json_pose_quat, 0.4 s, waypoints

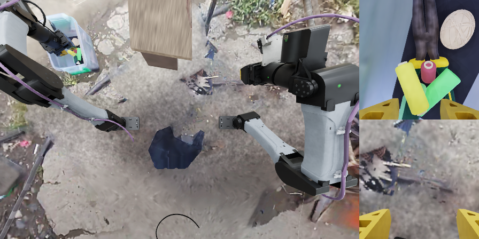R 200 -261 244, 41 10 -91, 24 -97 1, 52. L 359 523 70, 7 10 -99, 54 -84 -5, 29. Camera 47 -6 725, -4 0 -100, -1 -100 0
{"right": {"position": [0.200, -0.261, 0.244], "rotation": [0.024, -0.969, -0.120, -0.213], "gripper": 0.052}, "left": {"position": [0.359, 0.523, 0.070], "rotation": [0.039, -0.958, -0.279, -0.046], "gripper": 0.029}}

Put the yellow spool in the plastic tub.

{"right": {"rotation": [0.024, -0.970, -0.116, -0.215], "gripper": 0.053}, "left": {"position": [0.344, 0.510, 0.174], "rotation": [0.035, -0.958, -0.280, -0.042], "gripper": 0.030}}
